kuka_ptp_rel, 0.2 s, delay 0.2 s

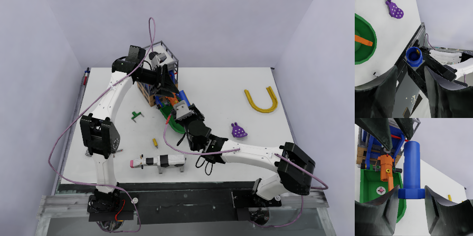R joints 61 87 52 29 49 -25, 318 -15 256, 98 20 -4, 20 -85 49, 38. L joints -17 115 117 -58 59 -22, 372 44 292, 4 -91 -42, -26 -41 87, 43. Camera -169 60 981, 52 -3 -86, -3 -100 2

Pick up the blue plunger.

R: PTP_REL {A1 0.21, A2 0.46, A3 0.47, A4 0.48, A5 0.08, A6 -0.19}
R: GRIP(0.0)
L: PTP_REL {A1 0.03, A2 0.13, A3 0.12, A4 -0.10, A5 -0.05, A6 0.01}
L: GRIP(43.2)
